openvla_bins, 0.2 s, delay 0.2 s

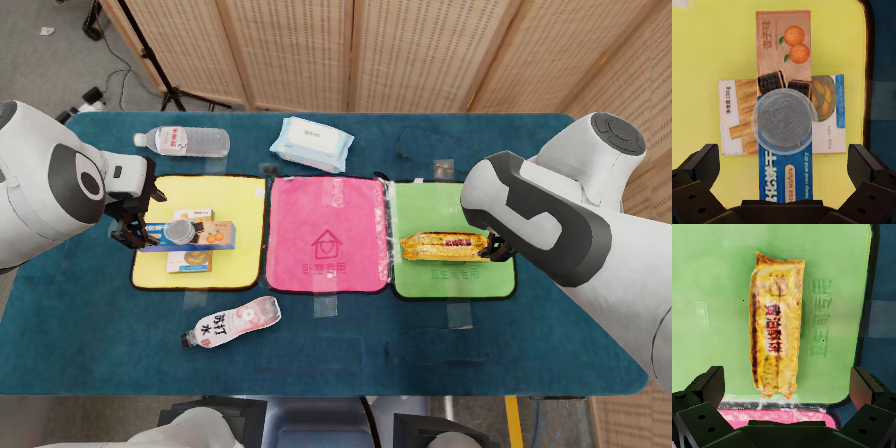R 280 14 739, -14 37 92, 1 93 -37, 85. L -355 -8 757, 18 36 92, 2 93 -36, 85. Camera 850, 0 -37 -93

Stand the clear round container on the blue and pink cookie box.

128 128 128 128 128 128 255 126 127 126 129 128 128 254
